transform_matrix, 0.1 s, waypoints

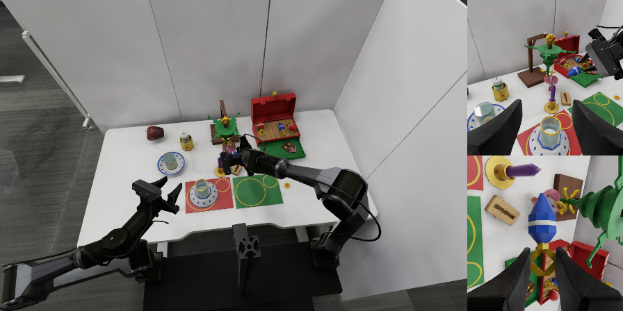R 342 -45 187, 64 14 -75, 73 17 66, 25. L 188 190 274, 83 -50 -25, -51 -86 2, 50. Camera -181 10 975, 55 -2 -84, -7 -100 -1
right matrix: -0.218 0.735 0.643 0.342 0.976 0.169 0.138 -0.045 -0.007 0.657 -0.754 0.187; gripper: 0.025
left matrix: 0.221 -0.511 0.831 0.188 -0.111 -0.859 -0.499 0.190 0.969 0.018 -0.246 0.274; gripper: 0.050

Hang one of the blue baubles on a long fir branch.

right matrix: -0.469 0.572 0.673 0.337 0.829 0.548 0.112 0.026 -0.305 0.611 -0.731 0.205; gripper: 0.000
left matrix: 0.211 -0.509 0.835 0.189 -0.128 -0.861 -0.492 0.190 0.969 -0.004 -0.247 0.269; gripper: 0.051
